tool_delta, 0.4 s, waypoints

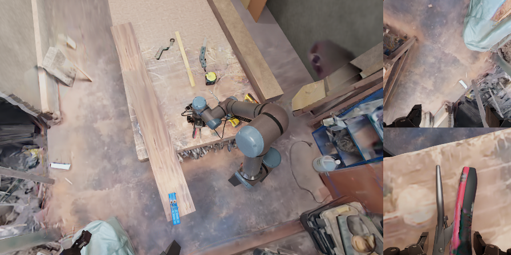R 41 1379 538, 0 100 0, -100 0 0, 65. L -459 968 -123, -33 88 34, -70 2 -71, 88. Camera 1397, 0 94 35, 100 0 0

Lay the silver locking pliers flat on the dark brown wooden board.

R478501499500500500459
